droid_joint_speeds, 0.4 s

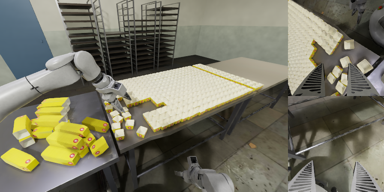R joints -68 0 1 -101 1 -55 0, 421 -235 -224, 47 0 -88, -2 -100 -1, 119. L joints -6 63 49 -117 5 18 -73, 582 138 226, 36 -36 -86, -79 37 -49, 73. Base. Camera 42 27 631, 84 1 -54, 0 -100 -2

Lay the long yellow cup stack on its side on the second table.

[0.00, 0.00, 0.00, 0.00, 0.00, 0.00, 0.00, 0.01, 0.00, 0.00, 0.00, 0.00, 0.00, 0.00, 0.00, 0.39, 0.046, 0.019, -0.065]
